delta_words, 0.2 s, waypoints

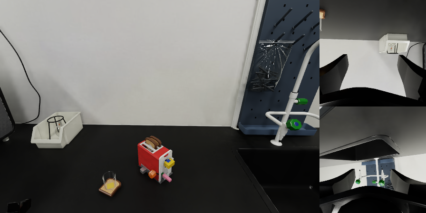R 386 414 158, 44 44 78, -85 -8 52, 71. L -366 366 241, -12 47 88, -99 0 -13, 79. Camera 531, 0 39 92, 100 0 0

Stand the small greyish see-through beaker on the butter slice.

R right 3 down 15 away 2 tipnear 6 ccw 1 tipleft 1 open 1 L right 0 tipaway 0 open 1
